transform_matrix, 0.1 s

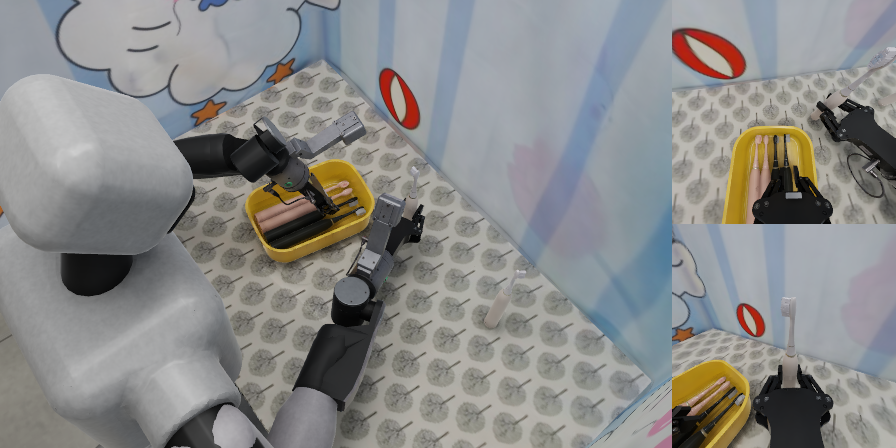R 528 41 94, 89 40 -21, 41 -91 -1, 24. L 416 149 79, 44 -13 -89, -18 -98 5, 17. Camera 12 -403 1118, 32 42 -85, 80 -60 0
right matrix: 0.191 0.412 0.891 0.528 0.079 -0.911 0.404 0.041 0.978 -0.007 -0.207 0.094; gripper: 0.024
left matrix: 0.878 -0.185 0.441 0.416 -0.142 -0.981 -0.129 0.149 0.456 0.050 -0.888 0.079; gripper: 0.017

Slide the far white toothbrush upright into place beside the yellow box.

right matrix: 0.192 0.411 0.891 0.528 0.079 -0.911 0.404 0.041 0.978 -0.007 -0.207 0.092; gripper: 0.000
left matrix: 0.879 -0.178 0.443 0.435 -0.135 -0.983 -0.126 0.145 0.458 0.051 -0.887 0.053; gripper: 0.016
